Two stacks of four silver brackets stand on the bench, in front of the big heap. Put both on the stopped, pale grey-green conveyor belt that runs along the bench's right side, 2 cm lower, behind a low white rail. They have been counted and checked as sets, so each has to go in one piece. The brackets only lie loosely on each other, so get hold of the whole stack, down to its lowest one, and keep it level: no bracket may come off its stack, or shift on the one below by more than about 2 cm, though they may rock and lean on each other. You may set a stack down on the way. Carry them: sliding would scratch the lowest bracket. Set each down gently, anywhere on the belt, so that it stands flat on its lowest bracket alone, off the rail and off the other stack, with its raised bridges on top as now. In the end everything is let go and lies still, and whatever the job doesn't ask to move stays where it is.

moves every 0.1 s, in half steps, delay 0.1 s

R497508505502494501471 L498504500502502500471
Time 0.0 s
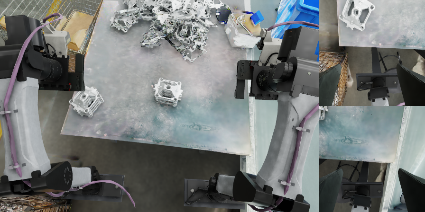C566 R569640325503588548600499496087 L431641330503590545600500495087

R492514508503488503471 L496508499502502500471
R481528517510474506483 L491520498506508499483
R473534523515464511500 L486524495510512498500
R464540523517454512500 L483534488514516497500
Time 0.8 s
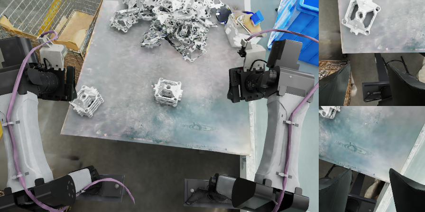C566 R563655333481583552597506526059 L424653329507586550599498488058

R457536525525444517500 L486552491521534493500
R457536527525444517500 L488552491523536493500
R455540529523444517500 L488550495525536494500
R456544533523444517500 L487548497525536494500
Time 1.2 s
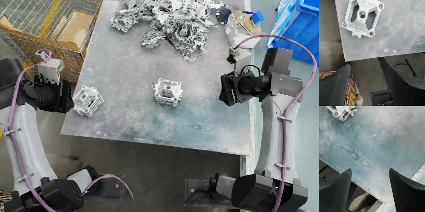C566 R559663337465578552588508547059 L419663327515582555598496479058

R458548532521444518500 L487548497528536495500
R458546531521444518500 L487548499528534495500
R458542532523444519500 L488552501528534495500
R456542533525444519500 L489554505529532493500
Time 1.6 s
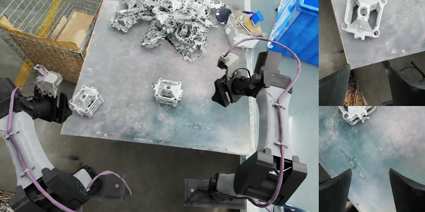C566 R553674343444570544569510572059 L414675324525576560594496465058

R455542535527444520500 L489562505527530492500
R455544535527444520500 L496562507527528492500
R455542537529444520500 L498560511529524493500
R453536536529452520500 L505542511525518494500
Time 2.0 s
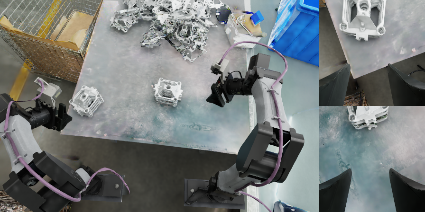C566 R548685347429563532548510587059 L410687324534569564589497455058

R457524537531464517500 L509526510519514493500
R463512534529472518500 L509512510516510496500
R468508530525480517500 L508510508513506495500
R473508525518484514500 L508510506511504495500
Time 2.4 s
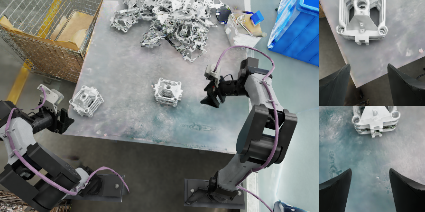C566 R544692349421556523532506594059 L410692324539565566587499450058

R478500520513488513500 L508506506509504494500
R479498515511492512500 L507502504509502494500
R481496517511494510500 L505502505507502494500
R479498515509494510500 L505502505507502494500
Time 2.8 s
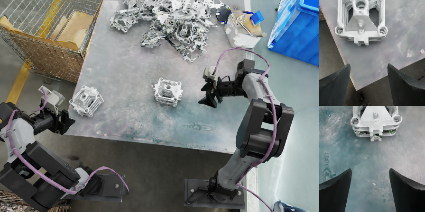C566 R542696351417552521526502596059 L410694325540563567586500449058

R478504509507496511500 L505502505507502494500
R480508509505496511500 L505502505507502496500
R480506503503496512500 L505502505507502496500
R482504502501498512500 L505500505507502494500
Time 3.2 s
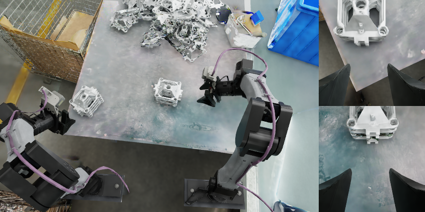C566 R541697353416550522525500597059 L410695325540563567586500449058

R484500502502498510500 L507500504507502494500
R484496502502498510500 L505498503507500494500
R485494499500498508500 L505498503505500497500
R486494501500498508500 L505496503
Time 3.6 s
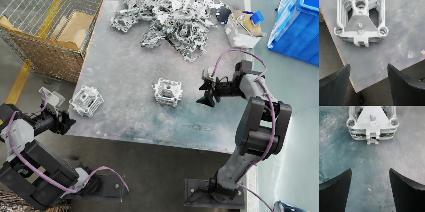C566 R540698353416549522525500597059 L410695325541562567586499449058

R486494501500498508500 L505496503
R488496501501498506500 L502498501
R492496502
R496496501
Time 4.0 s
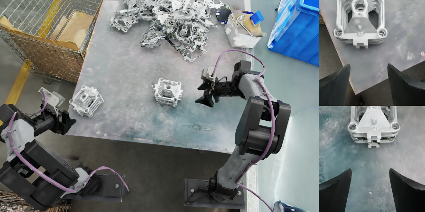C566 R539698353414547521524500597059 L411695325542560568586499449058

hold
hold
hold
R497508503 L499508502502500500500
R491516504 L497518507504500499500
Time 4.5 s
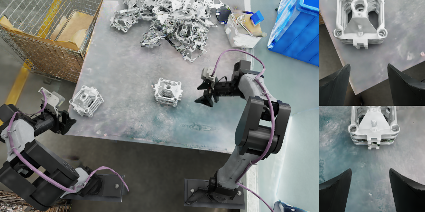C566 R538698354414546522524499597059 L411695325541560569586500449058

R475538508496500499500 L497540513507502494500
R465556508491502498500 L498562517508502490500
R471548501487502499500 L502552508503500487500
R476546495485504497500 L506546507501500487500
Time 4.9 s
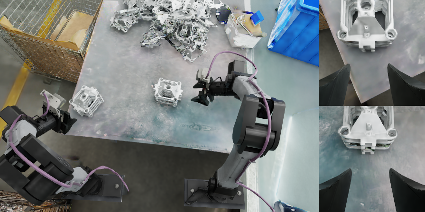C566 R535702357414546523522494597059 L409700328541557571585503448058

R482542502488506495500 L501540514506500490500
R480546503488506495500 L503546512504500489500
R485542497486506493500 L508540506499500488500
R489536498486506495500 L510528508500500490500
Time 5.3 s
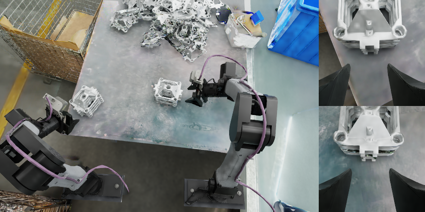C566 R529708358414546521522496597059 L409708330543553573585503448058

R492530500490504494500 L511522512500500492500
R492526500490504494500 L514520509498500492500
R493526497492504494500 L518520508496500491500
R496522499492504494500 L518518506494500493500
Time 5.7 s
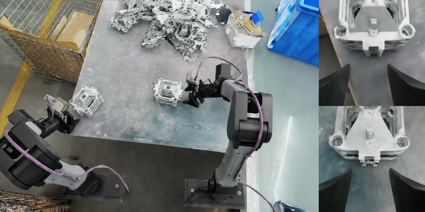C566 R527711358414547521522497598059 L408711332543551575586503449058

R498522499493504496500 L516518508494500493500
R496522501493504496500 L516518508494500493500
R496520499495504495500 L516520507494500493500
R500518498493504496500 L515518503492500494500
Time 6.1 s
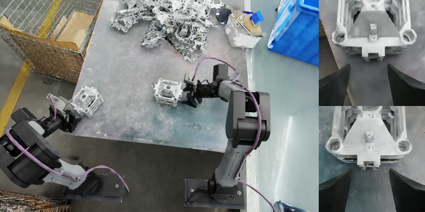C566 R525713359414547521522498598059 L409712334543550575586504448058

R503514497492504494500 L512514499492500494500
R506512499494504493500 L508512498493500496500
R508510500495504495500 L506512499495500497500
R506510499495504495500 L506512499495500497500
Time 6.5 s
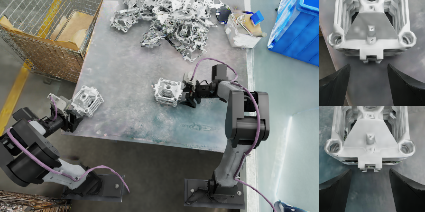C566 R524714358414547520522499598059 L410713334544550575586502449058

R508510500497504495500 L506512499495500497500
R506510501497504495500 L506510499
R504508499 L502506500
R504504499
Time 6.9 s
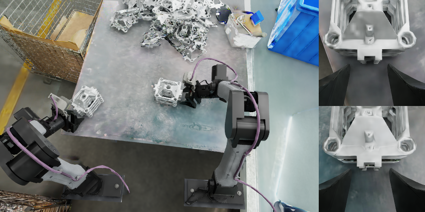C566 R525714358415549521523500597059 L411714334545550574586500448058

hold
hold
hold
hold
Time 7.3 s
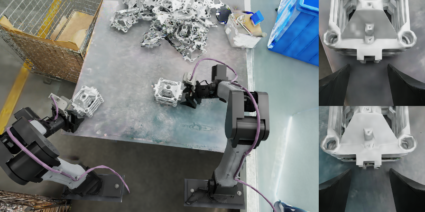C566 R525715358416550521524500597059 L411714334544551574586500449058

R494502501 L505504505
R488504503 L511508510
R484506502 L515510511
R484510500 L514512509495500495500
R487510499 L510512506495498495500
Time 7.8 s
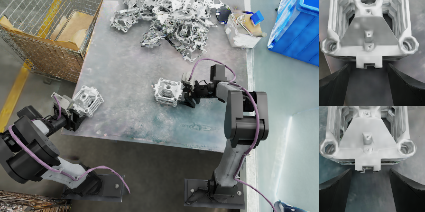C566 R524715359416549522524498597059 L412715336545550574585502448058

R491510498 L507512503
R495510497496500499460 L504512499494498499460
R497510497496500499460 L503512497494498499460
R497510497498500499460 L501512498494498501460
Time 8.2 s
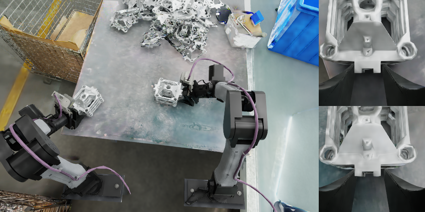C566 R522715359415549521524499597035 L413715338545549575585501448034

R500510498500500498474 L501512496494498499474
R500510498500500498474 L501512496494498499474
R500510498500500498474 L501512496494498499474
R500500498 L501500496
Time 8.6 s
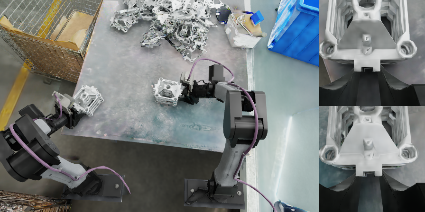C566 R522715359415548521524500597027 L413715338545549575585501448027

R500490498 L501490496
R500468498 L501470496
R500448498 L500448498
R500426502 L496428501
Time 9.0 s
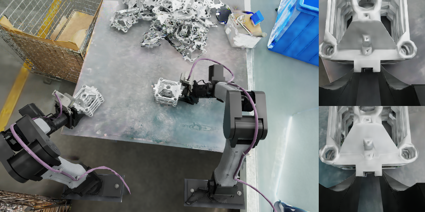C566 R522715359415548521524500597027 L413715337545551573585499448027

R500406510 L489412513509500504490
R499408521513500501490 L483418523516502507490
R497414530520498506490 L481426533525504509490
R493418532522498507490 L484434535527504508490
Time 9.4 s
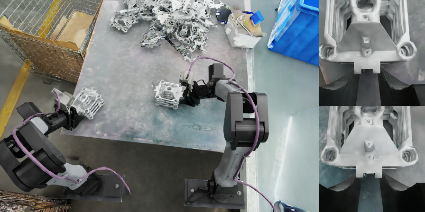C566 R523714355418554517525508596027 L415711333545558568587491451027

R491418533523498509490 L489438531526506506490
R491418533523498509490 L489438531526506504490
R493420532521498509490 L491438531526506504490
R490424529519498510490 L492444529523506503490
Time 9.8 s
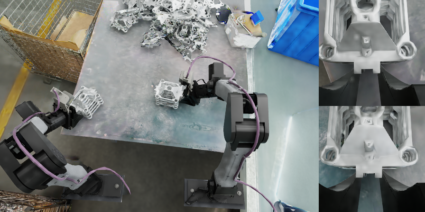C566 R523712356418555518525506597027 L414709334543558569587494451027

R491442521515498511490 L500460518518506500490
R491468506507498511490 L504478509512504497490
R496488499502498508490 L503490503505502497490
L500496502
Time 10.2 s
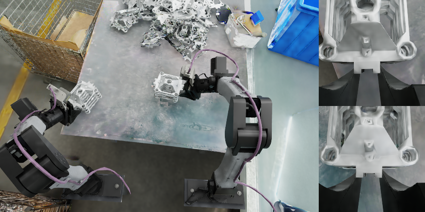C566 R522704359417551521524500597027 L414704337544552573586499449027

hold
hold
hold
R502504500
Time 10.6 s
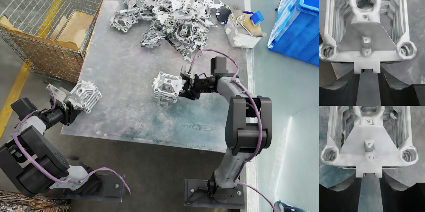C566 R521703359415549521524500597027 L414703337545551573585498448027

R500504500
R500504500
R502504500
R502504500
R502504500
R518504500498506499490 L512502505
R537504501498512499490 L525502510500498500490
R566504501498522499490 L552504512496494499490
R586504498498530499490 L582514507490490492490
R591504493496534499490 L593524503485486487490
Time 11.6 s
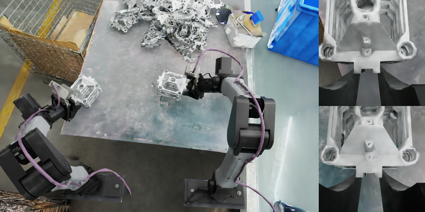C566 R528703361417549527530498595027 L416700343543548577585508447027

R590504491494534499490 L588530500480480484490
R588508489492536500490 L582534499478478485490
R590510489492536500490 L578534500479476489490
R565510487491528498490 L548534495479476491490
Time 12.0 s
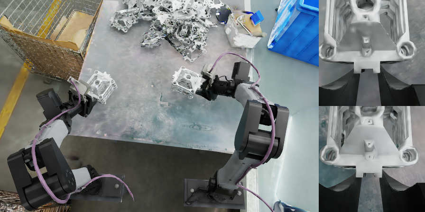C566 R543702361422547542546497589027 L432700347544547577585506448027

R565510489491528498490 L544532494482474494490
R571510489491530498490 L548530501485472497490
R590510489492534500490 L563526504487474497490
R569512488491528498490 L538528497487476497490
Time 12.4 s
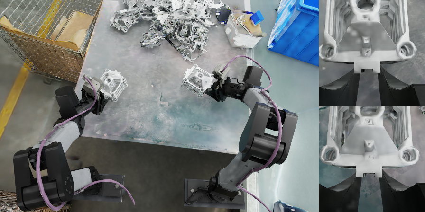C566 R552702362428547550556498583027 L442700349542548577587503450027

R567512488491528498490 L533528498485472499490
R571510489492530500490 L537528501488472503490
R588510489494536499490 L555526506490472502490
R569512488491530498490 L530530503490472502490
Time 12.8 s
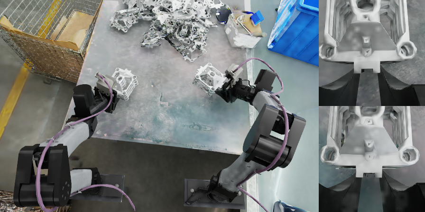C566 R564702362435547560567498574027 L454700350541548577588501453027

R567514486490528500490 L524534505488470503490
R571512489492530500490 L529530510491468504490
R590510491494536499490 L548524513493470504490
R569514490492530500490 L529514518497472505490
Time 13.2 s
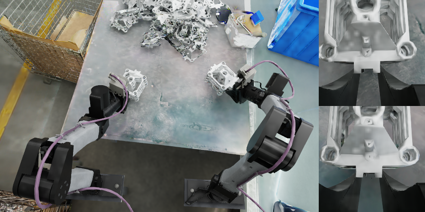C566 R576702362444547569577498564027 L465702350538550577590499456027

R568518490488530503490 L526504525499470504490
R574518493490532502490 L531502528501468506490
R593518494492538500490 L549502525501468504490
R577522496490532500490 L529506518501470504490
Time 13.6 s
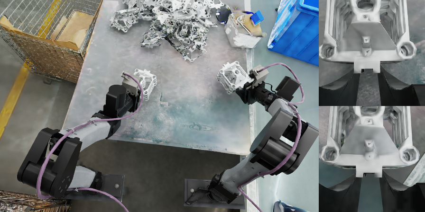C566 R587701362454546576585498553027 L475703351536552578591499459027

R577526496488532503490 L525506519501468506490
R585524502490534502490 L529506520501466506490
R604520504492540502490 L548506521501468506490
R585520502490534500490 L527506518503470505490
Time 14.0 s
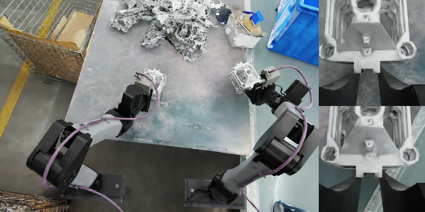C566 R600701361467546582592498538027 L489703352533553578593498462027

R584522501490534502490 L525506517503468505490
R589522502490536502490 L530506515504468507490
R607522501492540502490 L549504515506468507490
R590522497492534500490 L528502516505472505490
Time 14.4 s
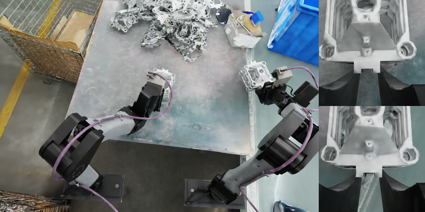C566 R611701362478547586597500525027 L499704352529554579594499466027

R590522497492536500490 L525502517507468504490
R593520501492538500490 L529504518506466507490
R609520501492542500490 L549504515506468507490
R592520497492536500490 L530504513508472506490
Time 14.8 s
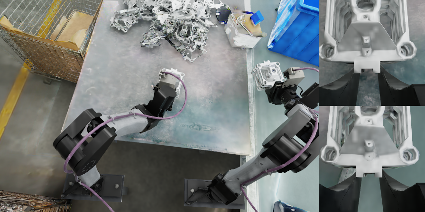C566 R623701362490547588599500512027 L510704352526555580595499470027

R589538495492536500490 L528508516509470504490
R583554497492534502490 L529516518510468506490
R587564496492536502490 L537522516508468508490
R574558491490532502490 L523518511508472508490
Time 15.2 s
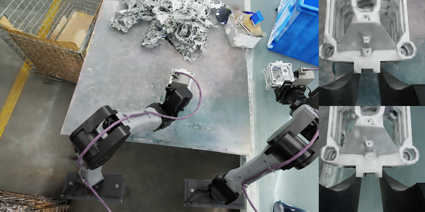C566 R633704363500547588600500500027 L521705353523555580596498474027

R555556491492526500490 L501520514510472506490
R542550496493518497490 L486524518512474505490
R534550496495516497490 L479530517512474507490
R529552493494514499490 L481530515511478510490
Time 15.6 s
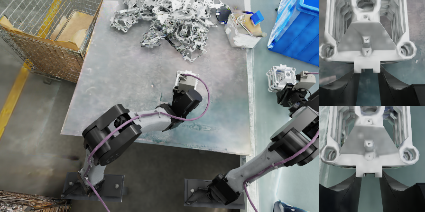C566 R638710362506548588600501493027 L526708353521555581597497477027

R526548490494514499490 L482524512511478510490
R522548489492514500490 L484518512512480507490
R522544487492514500490 L483510514512480507490
R519548485490514502490 L478512513510480508490
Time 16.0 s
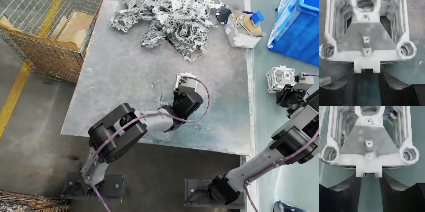C566 R639713363507547588600500492027 L527712353520555581597498478027

R519552485490514502490 L476516512510480508490
R519554485490514502490 L474520512511480510490
R519548485492512502490 L474518510511480510490
R519540485492512500490 L472514511511480510490
